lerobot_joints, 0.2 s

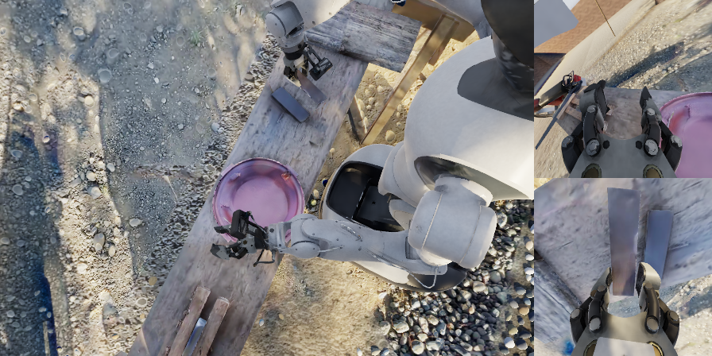R joints 13 -82 -57 -53 -103 -37 -62, 431 -135 71, -36 13 -93, 34 94 0, 43. L joints 102 -91 -110 -114 111 2 -17, 419 467 186, 87 47 -17, 35 -81 -46, 55. Camera 288 415 1106, 9 -18 -98, -90 -44 0
{"right_j1.pos": 12.8, "right_j2.pos": -81.6, "right_j3.pos": -56.7, "right_j4.pos": -53.1, "right_j5.pos": -103.0, "right_j6.pos": -37.0, "right_j7.pos": -62.0, "right_grip.pos": 36, "left_j1.pos": 102.2, "left_j2.pos": -91.1, "left_j3.pos": -109.7, "left_j4.pos": -114.3, "left_j5.pos": 110.6, "left_j6.pos": 1.8, "left_j7.pos": -16.9, "left_grip.pos": 46}

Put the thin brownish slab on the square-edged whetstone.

{"right_j1.pos": 12.6, "right_j2.pos": -81.8, "right_j3.pos": -56.5, "right_j4.pos": -53.0, "right_j5.pos": -102.8, "right_j6.pos": -37.2, "right_j7.pos": -62.0, "right_grip.pos": 0, "left_j1.pos": 102.2, "left_j2.pos": -91.0, "left_j3.pos": -109.7, "left_j4.pos": -114.3, "left_j5.pos": 110.6, "left_j6.pos": 1.8, "left_j7.pos": -16.8, "left_grip.pos": 46}
